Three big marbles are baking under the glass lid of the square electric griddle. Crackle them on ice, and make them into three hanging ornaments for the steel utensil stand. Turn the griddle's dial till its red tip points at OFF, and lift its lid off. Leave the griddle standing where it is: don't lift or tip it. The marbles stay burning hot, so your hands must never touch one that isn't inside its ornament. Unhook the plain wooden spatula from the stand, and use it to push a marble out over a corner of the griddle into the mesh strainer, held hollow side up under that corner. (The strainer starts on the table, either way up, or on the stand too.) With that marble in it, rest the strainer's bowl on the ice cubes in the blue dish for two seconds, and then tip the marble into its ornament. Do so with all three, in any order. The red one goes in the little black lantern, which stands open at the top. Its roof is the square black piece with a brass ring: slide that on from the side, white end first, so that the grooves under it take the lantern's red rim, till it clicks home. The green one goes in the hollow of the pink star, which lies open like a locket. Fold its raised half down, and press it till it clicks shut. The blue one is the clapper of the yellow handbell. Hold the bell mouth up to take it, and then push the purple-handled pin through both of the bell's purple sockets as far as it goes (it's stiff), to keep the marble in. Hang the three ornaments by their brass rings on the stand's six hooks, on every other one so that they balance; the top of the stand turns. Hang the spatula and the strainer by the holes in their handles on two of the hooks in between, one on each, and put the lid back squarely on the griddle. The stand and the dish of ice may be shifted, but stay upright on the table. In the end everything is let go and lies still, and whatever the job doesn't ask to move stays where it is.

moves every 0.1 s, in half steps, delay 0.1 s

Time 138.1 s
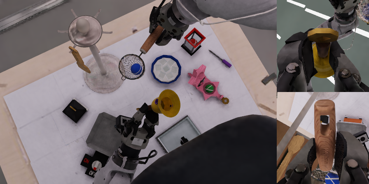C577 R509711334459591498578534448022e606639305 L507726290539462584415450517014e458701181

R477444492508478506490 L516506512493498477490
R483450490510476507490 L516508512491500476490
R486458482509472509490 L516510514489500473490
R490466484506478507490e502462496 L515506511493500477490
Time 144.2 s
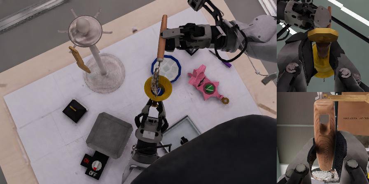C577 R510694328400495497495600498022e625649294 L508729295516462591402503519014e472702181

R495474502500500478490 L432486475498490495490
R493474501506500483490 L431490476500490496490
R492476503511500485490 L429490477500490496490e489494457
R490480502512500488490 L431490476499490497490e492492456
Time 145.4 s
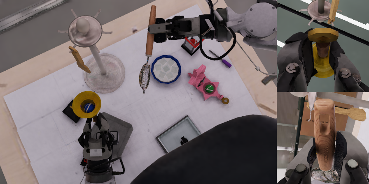C577 R503690330401516500515593535022e627644294 L466723283492464593401509495014e462698162

R479500503524496500490 L429500477498488504490e500492478
R480500504524498500490 L430500476498488504490e501492478
R481502502525498499490 L429502473498486504490
R480502500525498499490 L431502474500488504490
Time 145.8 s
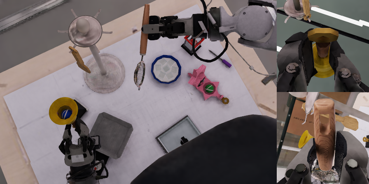C577 R499690331401517501515585551022e624645296 L451723278485464592401507486014e460697158

R481500502524498500490 L431504472500488504490
R482500500524496500490 L430508471497486505490
R484502501525496499490 L430510469497486505490
R484500501525496499490 L434510467499488506490
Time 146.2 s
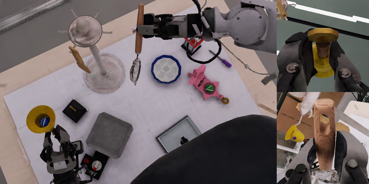C577 R496691331401517503514573566022e622645297 L437723273478464590403504477014e458695156

R484500501525498499490 L442512468499488506490e503498495
R486498502521498499490 L450510474499490506490e506500496
R490498498513498502490e497510501 L468506483498494504490
R489498499522498501490e496512500 L486504491
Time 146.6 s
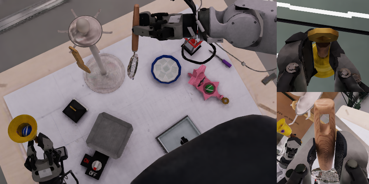C577 R494691332402517504514563576022e621645298 L428725269474463589404500472014e458695155

R486502502531496499490 L498504495
R482500500536494499490
R483498503536496499490
R483498503536496499490
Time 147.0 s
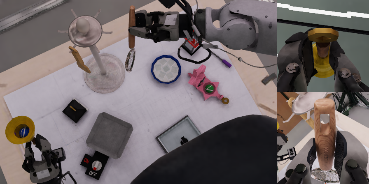C577 R491691332402517506512541590022e619647299 L427725268473463589404500471014e458695155

R484500501538496500490
R482500500536496499490
R483502499534494498490
R487502498522496500490
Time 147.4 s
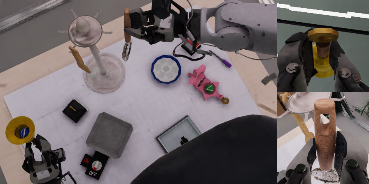C577 R489691333402516507509515598022e617648300 L427725268473463589404500471014e458695155

R488500501517498501490e493512501
R487500500520496500490e493514501
R485500499520496500490
R489500499511498501490
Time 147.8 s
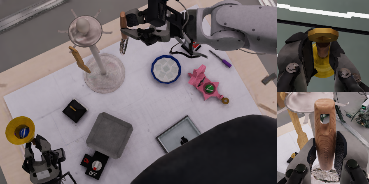C577 R486692333401515507507501600022e616649300 L427725268473463589404500471014e458695155

R495500497
hold
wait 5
R502510487498500490490
R502520477497500479490
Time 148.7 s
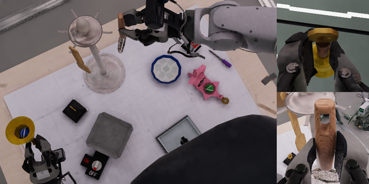C577 R486693332402518507507500600022e615649300 L427725268473463589404500471014e458695155

R500520467498500477490
R497520468498500477490
R488520479498498486490
R478512494
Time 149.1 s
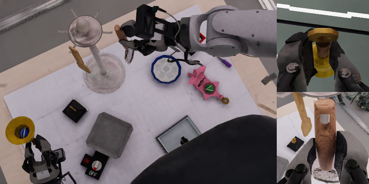C577 R485698327406533506507501600022e615647301 L427725268473463589404500471014e458695155

R478512500501500503490
R478514499501500507490
R487510498
R489510499499500506490
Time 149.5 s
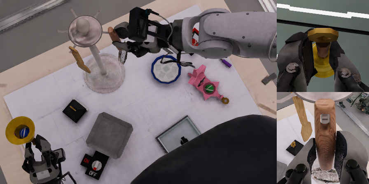C577 R481700327405530507507501600022e611649302 L427725268473463589404500471014e458695155

R488506501500500509490
R487508498500500509490
R487506500499500511490
R485506499500500513490
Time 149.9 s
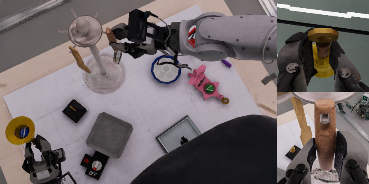C577 R479700327403522507507501600022e609652303 L427725268473463589404500471014e458695155

R485506499500498513490
R490506498500498509490
R497502501e499514497
hold
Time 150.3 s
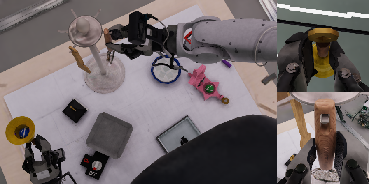C577 R477701327401516506506500600022e607655303 L427725268473463589404500471014e458695155

hold
hold
R502504501
R500508500
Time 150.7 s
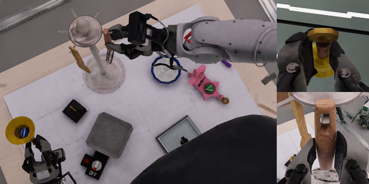C577 R477701327401516506506501600022e607656302 L427725268473463589404500471014e458695155

R500510500
R498510499
R499510497
R500514496
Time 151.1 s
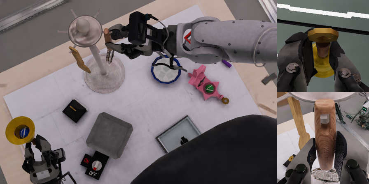C577 R477702328401515507507500600022e607656302 L427725268473463589404500471014e458695155

R500500500
R500500500500500500490
hold
hold
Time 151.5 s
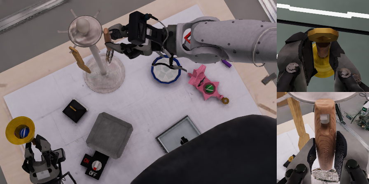C577 R477702328401515507507500600022e606656302 L427725268473463589404500471014e458695155

hold
hold
R500502500500500500514
R500502500500500500514
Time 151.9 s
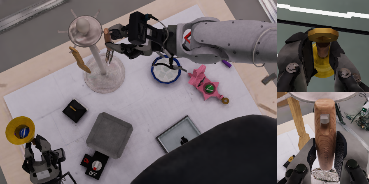C577 R477702328401514507507500600024e606656302 L427725268473463589404500471014e458695155

R500502500500500500511
hold
hold
hold
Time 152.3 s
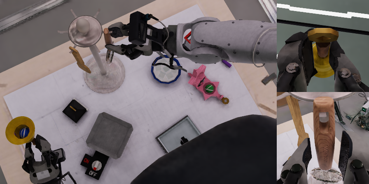C577 R477702328401515507507500600034e608656302 L427725268473463589404500471014e458695155

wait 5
R523500498
R546500495
R563500497
R567500499
R558502499503496493500
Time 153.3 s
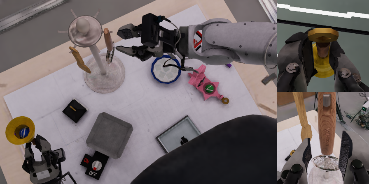C577 R487702327401514506506500600034e614654300 L427725268473463589404500471014e458695155

R547502500506490487500
R532500502510484483495
R524502505513478477495
R521504508514476476500
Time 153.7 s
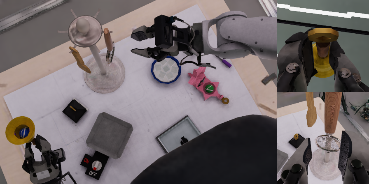C577 R494704325404527495493495600031e618650298 L427725268473463589404500471014e458695155

R519504511516476476500e496488505
R517510506516474476500e490494506
R515510505514476480500
R517514506514474480500
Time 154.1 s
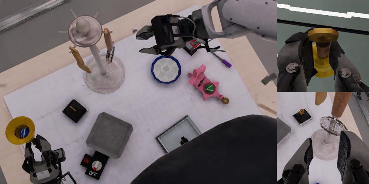C577 R498707325412544481473488596030e616648300 L427725268473463589404500471014e458695155

R517514506512472479500
R516518508512472479500
R517520506514472480500
R518522504513470482500
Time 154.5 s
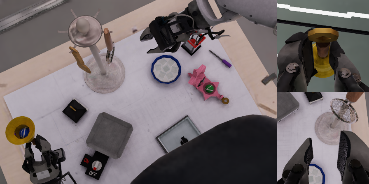C577 R503712325426559468451485586030e610646303 L427725268473463589404500471014e458695155

R518524504510470483500
R519526507510470483500e446468521
R520528505510468483500e436448523
R527530508513466482500
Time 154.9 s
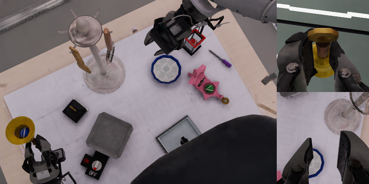C577 R507717325440568458434487574030e602643306 L427725268473463589404500471014e458695155

R528530507512466484500
R529532505511466485500
R529534505511466485500
R531536506510466487500e438480506
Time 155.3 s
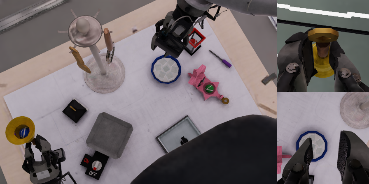C577 R515725326462578451415490551030e589637309 L427725268473463589404500471014e458695155

R531538504510466489500e437482503
R540540508512464488500
R539540505511464490500
R542542504511466492500
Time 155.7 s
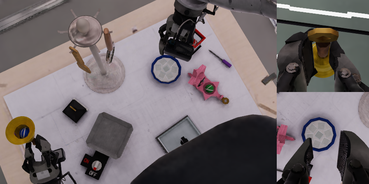C577 R522733327480584450404493527030e580636310 L427725268473463589404500471014e458695155

R546544502510464494500
R550542502511464496500
R550542502511464496500
R555542501512466499500
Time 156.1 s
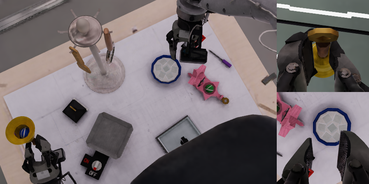C577 R532741328495589454400495500030e577638309 L427725268473463589404500471014e458695155

R557544501512466499500
R564542501513466502500
R563540503514466504500
R539522501506482501500
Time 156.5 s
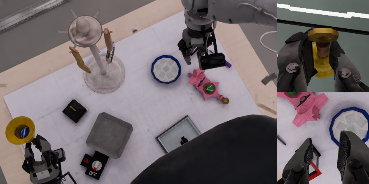C577 R544751329505593463404495474030e579638309 L427725268473463589404500471014e458695155

R539520501507484503500
R553530505514474509500
R547522500509482504500
R547520500509484504500
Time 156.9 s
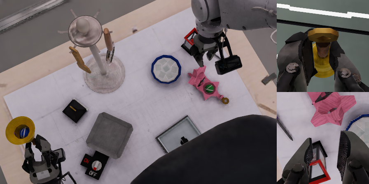C577 R552755329507595470408495461030e584636310 L427725268473463589404500471014e458695155

R553526505515476509500
R549520499510484507500
R547518498512486508500
R554522508518478513500
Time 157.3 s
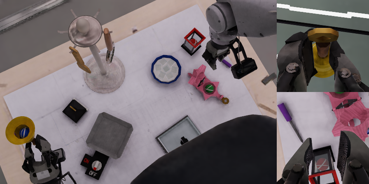C577 R561760331505598481416494447030e592635309 L427725268473463589404500471014e458695155

R547516498510486507500
R546516497512488508500
R541518506518484513500
R546518497513488510500
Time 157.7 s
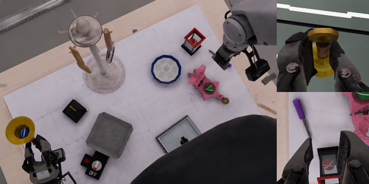C577 R571764332500600493424495435030e599633308 L427725268473463589404500471014e458695155

R534514498511490510500
R525514503513492510500
R526514501512494508500
R521510497510494507500
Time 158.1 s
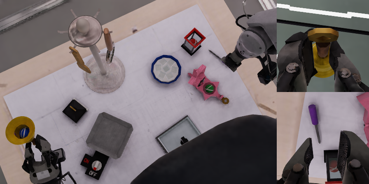C577 R577768333494600502429497430030e606633306 L427725268473463589404500471014e458695155

R512506497506496505500
R508508497506496505500
R504510502510496507500
R508514497510496507500
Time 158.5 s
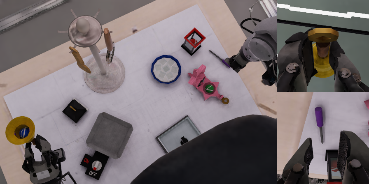C577 R579769333489599508432499427030e608634305 L427725268473463589404500471014e458695155

R510514498510496507500e492502503
R510512498508496506500e486498507
R506506496
hold
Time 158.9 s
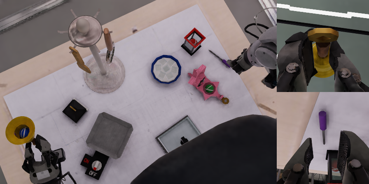C577 R581771333486598513434501425030e608635305 L427725268473463589404500471014e458695155

hold
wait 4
R500516504
R501534507499498502500
R502542505
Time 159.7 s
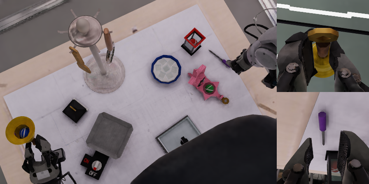C577 R580774334484598513435500424030e606637306 L427725268473463589404500471014e458695155

R503538504
R500530504e470524508
R501518503e472512507
R501516503
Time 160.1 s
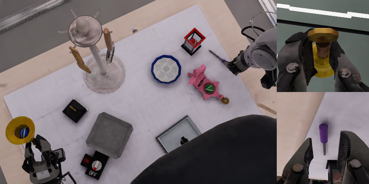C577 R580780335484598513435499424030e603642306 L427725268473463589404500471014e458695155

R501516503
R499516502
R499516502
R497516501
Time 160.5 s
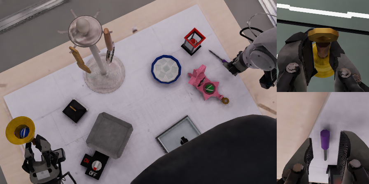C577 R580783335484598513435499424030e600644307 L427725268473463589404500471014e458695155

R498516504
R499510502
R499504502
hold
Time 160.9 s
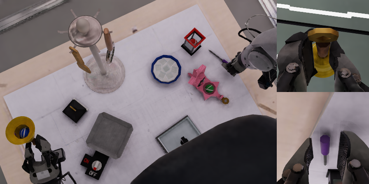C577 R580785335484598513435499424030e599646307 L427725268473463589404500471014e458695155

hold
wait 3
R502500501500500500470
R502500501500500500470
R500500500500500500482
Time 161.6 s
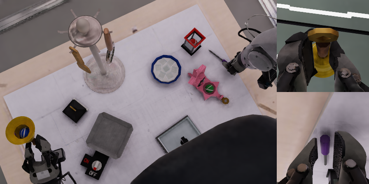C577 R580785336484598513435500424010e599646307 L427725268473463589404500471014e458695155

R501500498500500500491
R501500498500500500491
R501500498500500500491
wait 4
R500474500 L515498516502500501490
R500448500 L530494530505498503490
R496432503503496499491 L546494548506500501490
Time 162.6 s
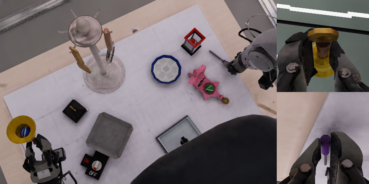C577 R580780335485598512435499424010e601642307 L430725270473462588405499470014e459696157

R494428499506490496491 L551496555504500500490
R493444497506490496491 L542498546
R481446489505488498491 L538500542
R472442480506486496491e472438502 L536504546
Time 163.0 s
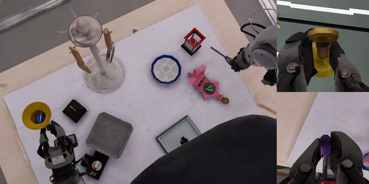C577 R578769333486598515441504419010e602630307 L438725279473460588405499470014e463699164

R462436478509482495491e457430502 L540504550
R473454487506486496491 L529502536
R469458485505486498491 L528506535e524508533
R462452482508484497491 L531510541e528510540
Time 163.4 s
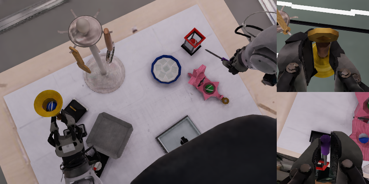C577 R573759330487597519449510414010e597620306 L444726287473460588404499470014e467701171

R449446478508482497491e447444495 L534510549499500497490
R465462486505488498491e446458497 L520506536
R464464487506488496491 L520510532
R456458486509486495491 L521514534496500500490
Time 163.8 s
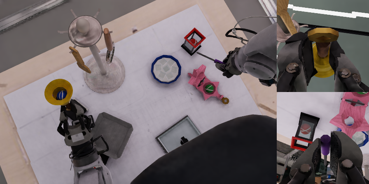C577 R565751326487597522457515411010e590612305 L449729294473461588405500470014e470702178

R440452483510482498491 L528514540
R459466489507488499491 L518508526
R457470488506488501491e457470488 L509502513
R449464487507486499491e448468484 L502498505
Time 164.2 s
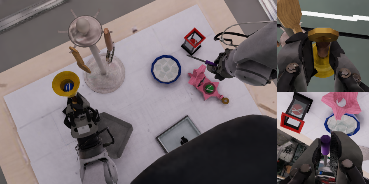C577 R555743323485595526465520408010e584605303 L452731299473463589405499470014e472703183

R438458486510480498491 L503496504
R455470492507486499491 L504496502
R453474491507488499491 L504496502
R445470490510486498491 L504496502
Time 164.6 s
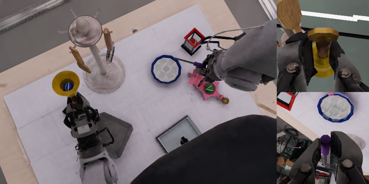C577 R546737321484594530475525407010e576600300 L452731299473463589405499470014e472703183

R432464485511482501491 L504498502
R453474491506488501491 L504498502
R452476493506488501491
R442472492511486501491
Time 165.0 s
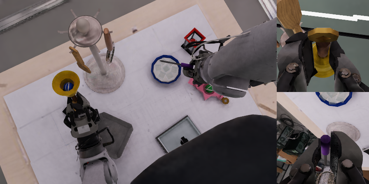C577 R535731319481592533484531406010e571597297 L452731299473463589405499470014e472703183

R430468489513484502491
R453478491507488499491e465486481
R451480490509488500491e465486481
R439476493511486501491
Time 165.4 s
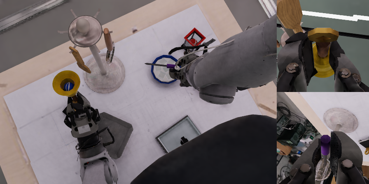C577 R524726318477590538492537408010e565594294 L453731299473463589405499470014e472703183

R428472488513482502491
R449478496509488500491
R448482493509488500491
R436478494513484502491
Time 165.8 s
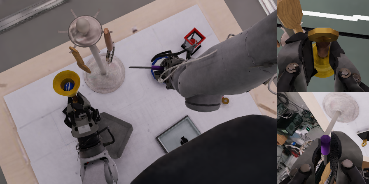C577 R513722316473587542501543410010e558593290 L453731299473463589404499470014e472703183

R426474489514482502491
R450482494510488502491
R449484491512486503491
R443484491514484502491
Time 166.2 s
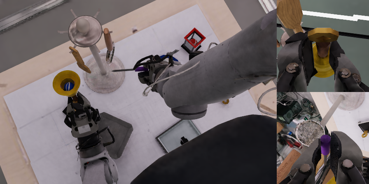C577 R502718314467583546509551414010e552592287 L453731299473463589404499470014e472703183

R440484487513484502491
R451486490511488501491
R471492495508492502491
R476494495508492502491
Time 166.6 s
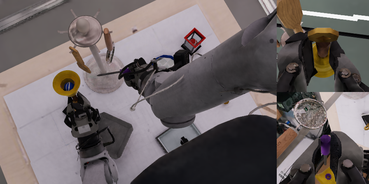C577 R493716312462579549516557420010e547592283 L453731299473463589404499470014e472703183

R476496495508492502491
R473498492506492501491
R478498494506494501491
R482498496506494501491
